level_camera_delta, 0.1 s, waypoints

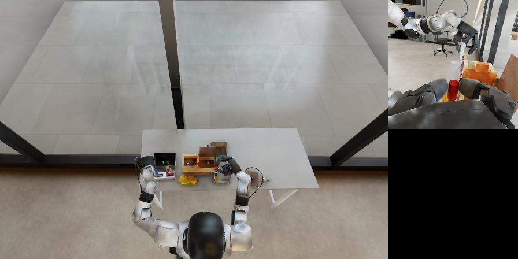R 102 1055 435, -99 6 -15, -15 -9 98, 13, tips -18 90 121, -17 110 114, -53 60 56. L -229 1088 435, 6 100 -7, -13 8 99, 37, tips 3 60 128, 3 104 132, 42 40 58. Camera 1204, -1 85 53, 100 1 0

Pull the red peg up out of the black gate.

R509493500500500500487i500500500 L500500500500500500499t500501500i500499500
